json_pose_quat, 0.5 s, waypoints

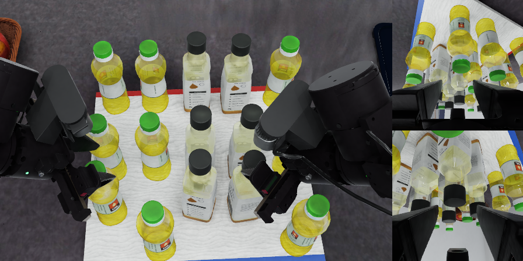R 267 -79 229, 37 52 -77, -80 60 2, 50. L 265 128 224, 30 -51 -81, 87 50 1, 50. Camera -2 2 760, 51 0 -86, 1 -100 0
{"right": {"position": [0.267, -0.079, 0.229], "rotation": [0.300, -0.420, 0.841, 0.160], "gripper": 0.050}, "left": {"position": [0.265, 0.128, 0.224], "rotation": [0.272, 0.478, 0.821, -0.153], "gripper": 0.050}}

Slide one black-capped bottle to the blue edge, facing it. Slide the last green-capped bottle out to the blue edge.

{"right": {"position": [0.278, -0.072, 0.232], "rotation": [0.316, -0.392, 0.851, 0.149]}, "left": {"position": [0.266, 0.135, 0.224], "rotation": [0.268, 0.492, 0.812, -0.164]}}
